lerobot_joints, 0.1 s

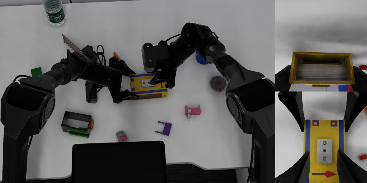R joints 21 122 -91 31 59 -89, 383 -56 85, -4 49 -87, 100 8 0, 34. L joints -22 128 -78 -67 44 -66, 383 5 29, 5 -71 -71, 100 7 0, 72. Camera -193 17 1144, 45 -2 -89, -5 -100 0
{"right_j1.pos": 21.4, "right_j2.pos": 121.8, "right_j3.pos": -90.9, "right_j4.pos": 30.9, "right_j5.pos": 59.4, "right_j6.pos": -89.3, "right_grip.pos": 34, "left_j1.pos": -21.6, "left_j2.pos": 127.7, "left_j3.pos": -78.0, "left_j4.pos": -66.7, "left_j5.pos": 43.8, "left_j6.pos": -65.9, "left_grip.pos": 72}

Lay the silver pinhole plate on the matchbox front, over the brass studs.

{"right_j1.pos": 21.2, "right_j2.pos": 121.2, "right_j3.pos": -90.9, "right_j4.pos": 30.2, "right_j5.pos": 59.5, "right_j6.pos": -88.3, "right_grip.pos": 33, "left_j1.pos": -21.6, "left_j2.pos": 127.7, "left_j3.pos": -78.0, "left_j4.pos": -66.7, "left_j5.pos": 43.8, "left_j6.pos": -65.9, "left_grip.pos": 60}
